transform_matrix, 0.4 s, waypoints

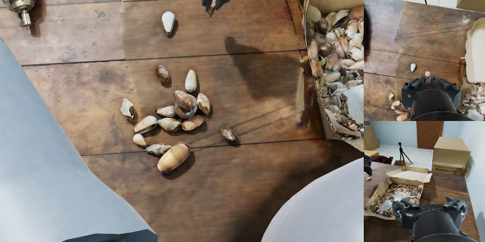R 298 -340 166, 77 20 -60, 27 -96 2, 103. L 444 60 70, 0 1 -100, 14 -99 -1, 13. Camera 13 200 850, 32 -10 -94, -9 -99 7
right matrix: 0.578 0.267 0.771 0.298 0.175 -0.964 0.202 -0.340 0.797 0.018 -0.604 0.166; gripper: 0.103
left matrix: 0.991 0.137 0.001 0.444 0.137 -0.990 0.008 0.060 0.002 -0.007 -1.000 0.070; gripper: 0.013

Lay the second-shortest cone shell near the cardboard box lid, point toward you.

left matrix: 0.987 0.163 -0.003 0.448 0.163 -0.987 -0.001 0.055 -0.003 0.001 -1.000 0.043; gripper: 0.007
